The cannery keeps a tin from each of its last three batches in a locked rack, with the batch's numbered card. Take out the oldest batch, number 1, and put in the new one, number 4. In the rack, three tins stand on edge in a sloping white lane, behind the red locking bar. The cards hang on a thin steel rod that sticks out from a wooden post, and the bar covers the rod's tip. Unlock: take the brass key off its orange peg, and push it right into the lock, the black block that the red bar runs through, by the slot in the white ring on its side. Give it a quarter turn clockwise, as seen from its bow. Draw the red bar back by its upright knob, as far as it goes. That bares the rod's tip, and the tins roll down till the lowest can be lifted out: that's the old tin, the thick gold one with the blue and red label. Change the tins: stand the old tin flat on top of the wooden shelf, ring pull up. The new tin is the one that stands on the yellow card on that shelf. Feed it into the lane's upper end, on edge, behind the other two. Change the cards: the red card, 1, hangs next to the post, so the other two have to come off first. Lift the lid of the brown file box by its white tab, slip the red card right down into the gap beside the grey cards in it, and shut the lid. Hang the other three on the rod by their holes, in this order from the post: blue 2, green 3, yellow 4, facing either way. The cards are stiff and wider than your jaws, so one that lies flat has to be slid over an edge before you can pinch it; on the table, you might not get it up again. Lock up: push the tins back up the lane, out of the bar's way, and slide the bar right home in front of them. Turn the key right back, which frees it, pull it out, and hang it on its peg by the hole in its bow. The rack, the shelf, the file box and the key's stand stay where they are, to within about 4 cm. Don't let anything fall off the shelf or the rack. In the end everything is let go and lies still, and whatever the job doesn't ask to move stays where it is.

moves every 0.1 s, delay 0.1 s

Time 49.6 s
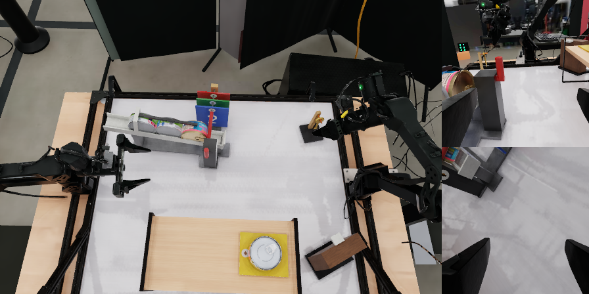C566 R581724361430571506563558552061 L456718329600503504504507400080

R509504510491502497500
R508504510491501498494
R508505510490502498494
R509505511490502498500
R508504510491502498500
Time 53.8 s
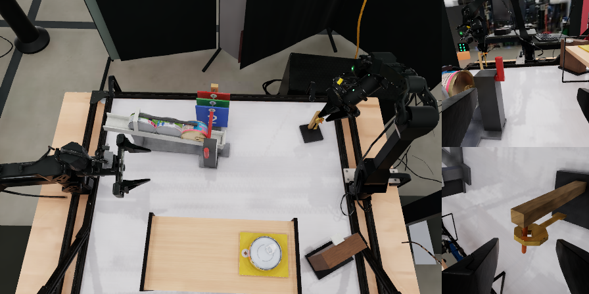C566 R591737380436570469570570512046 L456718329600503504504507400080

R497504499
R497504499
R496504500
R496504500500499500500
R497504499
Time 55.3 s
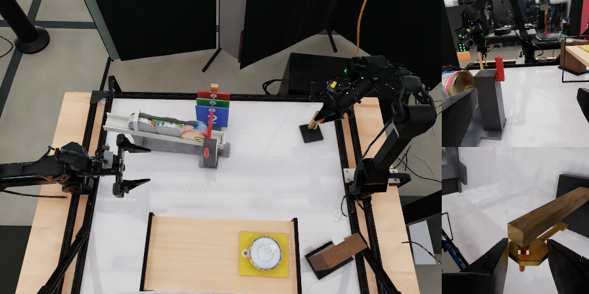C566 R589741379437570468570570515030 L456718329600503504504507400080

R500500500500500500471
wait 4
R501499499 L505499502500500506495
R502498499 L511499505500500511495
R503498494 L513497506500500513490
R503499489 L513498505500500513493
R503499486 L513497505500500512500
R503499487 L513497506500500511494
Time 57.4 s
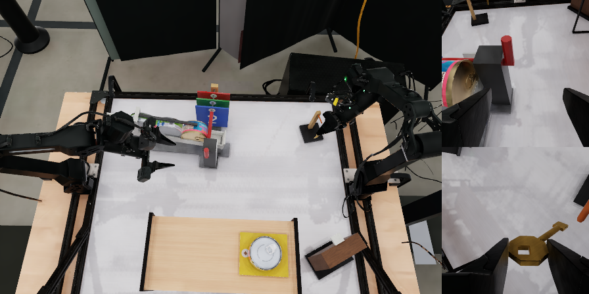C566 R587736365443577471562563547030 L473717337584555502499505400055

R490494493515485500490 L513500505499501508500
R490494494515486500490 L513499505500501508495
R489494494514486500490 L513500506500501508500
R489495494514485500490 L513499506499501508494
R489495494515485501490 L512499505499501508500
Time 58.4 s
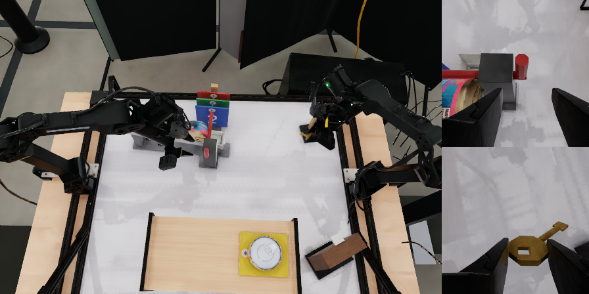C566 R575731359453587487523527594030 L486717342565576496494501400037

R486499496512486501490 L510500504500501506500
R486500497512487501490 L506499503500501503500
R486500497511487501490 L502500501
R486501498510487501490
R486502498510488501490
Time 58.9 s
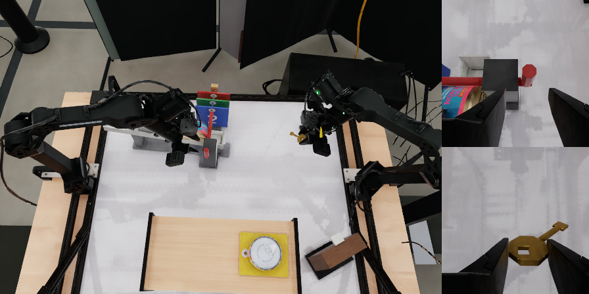C566 R569731357453588493499507600030 L489717344560580495492500400032

R487502498509490501490
R487502498509490501490
R487502498509489501490
R488502498509490501490
R488502498509490501490
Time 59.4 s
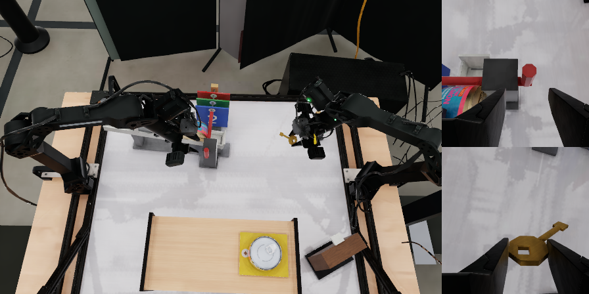C566 R562732356452588498480491598030 L489717344560580495492500400032

R487502497510489500490
R486501497511488501490
R486501497511488501490
R486501497511489501490
R486501496511489501490
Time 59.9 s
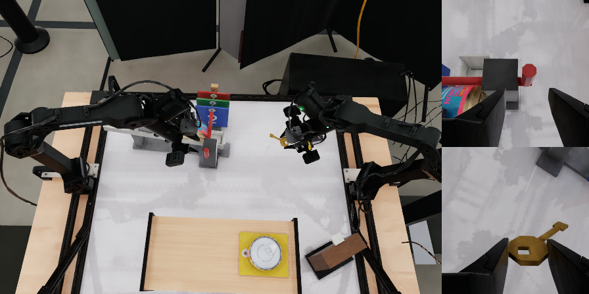C566 R555733355450587504462474589030 L489717344560580495492500400032

R486500496512488501490
R486500496512488501490
R486500496512488501490
R486500496512489501490
R486500496513489501490
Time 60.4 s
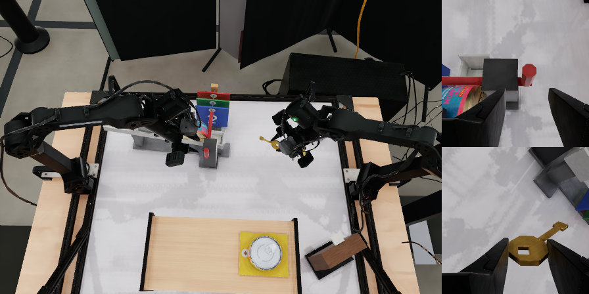C566 R548733353447584511446456572030 L489717344560580495492500400032

R486500496513488502490
R486499496513488502490
R486499495513489501490
R487499495513489501490
R487499495513489501490
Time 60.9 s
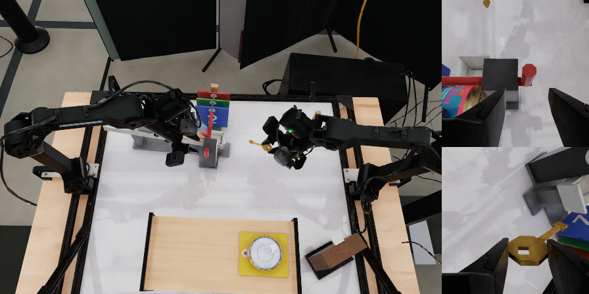C566 R541733351442579518435441548030 L489717344560580495492500400032

R486500496512489501490
R485500496512490502490
R488500497510491502490
R488500497508493501490
R488501497507494500490
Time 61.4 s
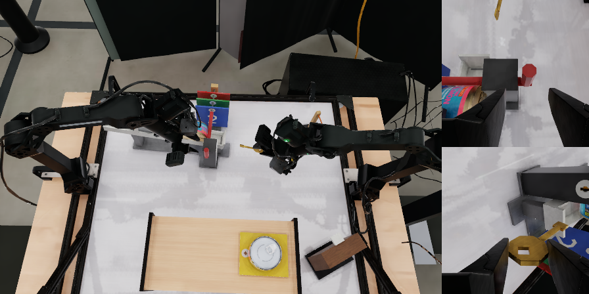C566 R534733349436574522430432523030 L489717344560580495492500400032

R488501497506494501490
R489500498506495501490
R490500499505495501490
R494500500503497500490
R495500500503498501490
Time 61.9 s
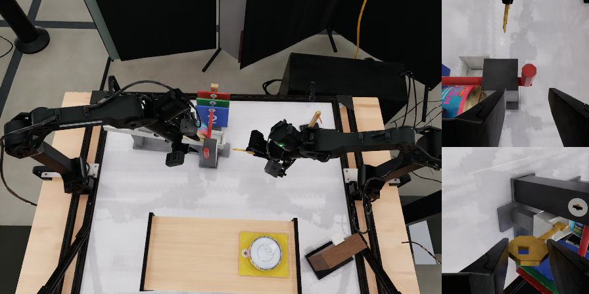C566 R529733348433571522429430510030 L489717344560580495492500400032

R494501499503498501490
R494501499
R494500500
R494499501
R494499501
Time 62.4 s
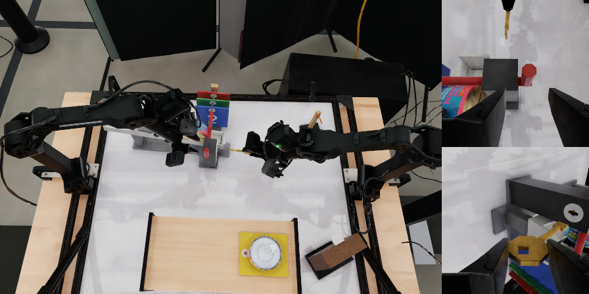C566 R526734348432570523429430506030 L489717344560580495492500400032

R495499501
R495500501
R495500501
R495499500
R495499500
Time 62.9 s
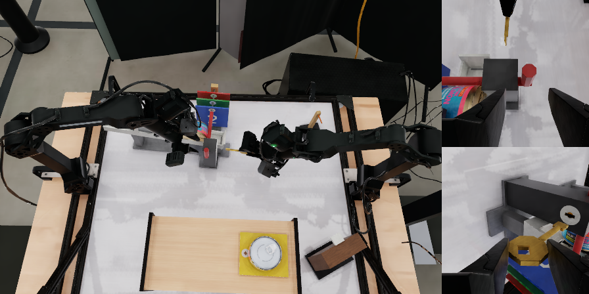C566 R524734348432570523429430506030 L489717344560580495492500400032

R495499500
R495500501
R495500501
R495500501
R497499500
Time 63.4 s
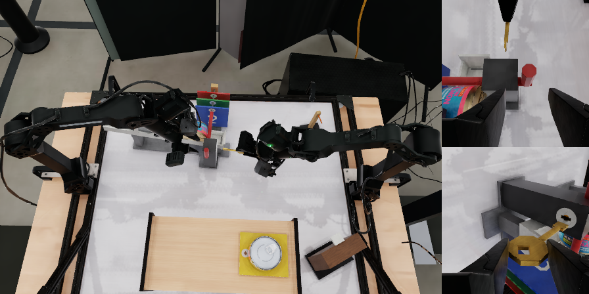C566 R521734348432570523429430506030 L489717344560580495492500400032

hold
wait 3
R500502502
R499503503499499500490
R499504503498498500490
R499504502
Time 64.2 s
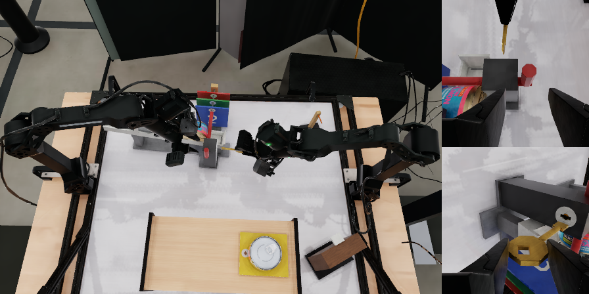C566 R521734349432570522429429507030 L489717344560580495492500400032

R499505502498498501490
R499503501
R498502500
R496500499
R496500500
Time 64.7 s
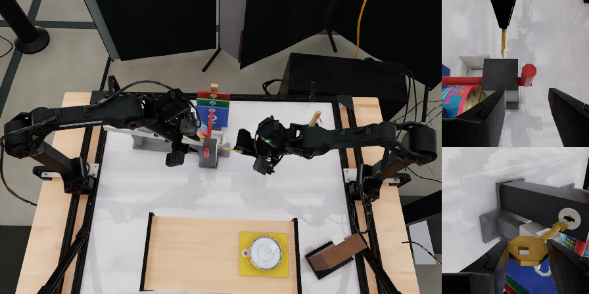C566 R520736349431570519430429507030 L489717344560580495492500400032

R496500501
R496500500
R497500500
hold
hold
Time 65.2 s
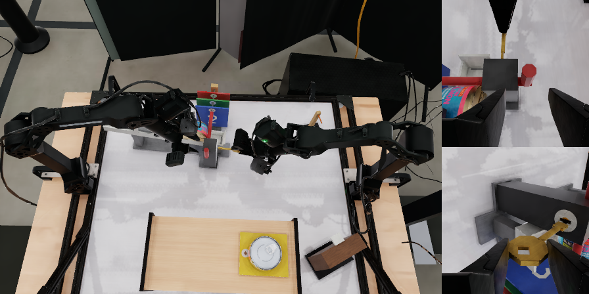C566 R518735350431570519430429506030 L489717344560580495492500400032

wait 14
R498500500
R496500500
R496499500
R497500500
R496500499
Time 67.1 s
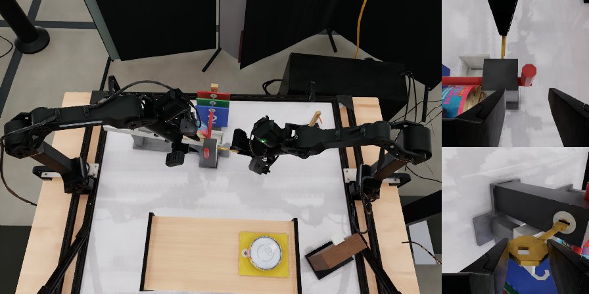C566 R517736350431570519430429506030 L489717344560580495492500400032

R496500500
R496499500
R495499500
R495500501
R495500500
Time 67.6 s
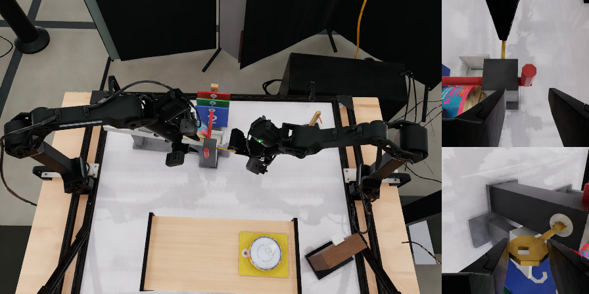C566 R515736350431570519430429506030 L489717344560580495492500400032

R496499500
R496499500
R495499500
R495500500
R496500499
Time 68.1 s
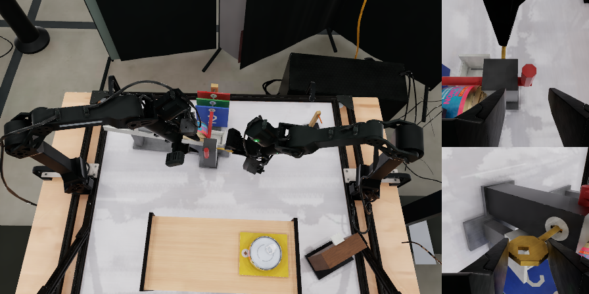C566 R513736350431570519430429506030 L489717344560580495492500400032

R498499500
hold
hold
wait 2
R499500500501499501490
R499500499493498502490
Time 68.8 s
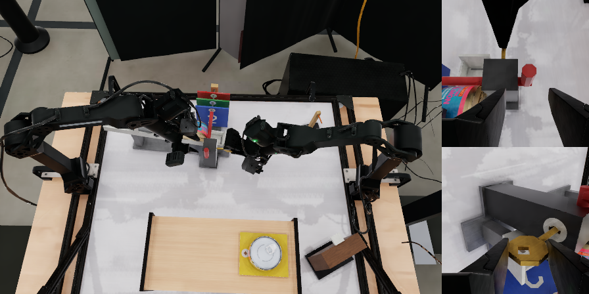C566 R512736350431570519430429506030 L489717344560580495492500400032

R500500499485498501490
R499499499481499502490
R500500499480500502490
R500499499480500502490
R500500499480499501490
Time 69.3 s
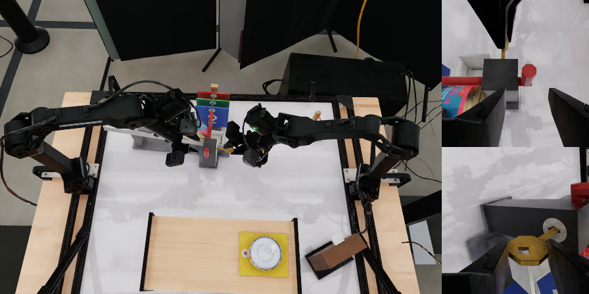C566 R512736350429570500432431525030 L489717344560580495492500400032

R500499499480499501490
R500500499480499502490
R500499499480499502490
R500499499480499502490
R500499499480500502490
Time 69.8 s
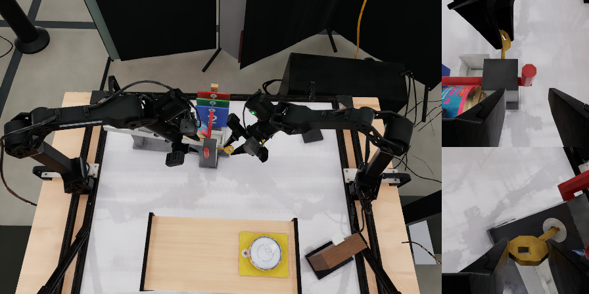C566 R512736349427564476433442547030 L489717344560580495492500400032

R500500499480500501490
R500500499480499501490
R500499500480499502490
R500499499480499502490
R500500499480500502490
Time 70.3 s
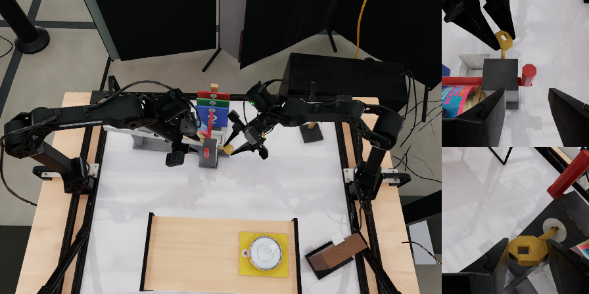C566 R512735349426550456435460564030 L489717344560580495492500400032

R500500499482500501490
R501499500483499501490
R501499500484499502490
R500499500484499502490
R500500499486500501490
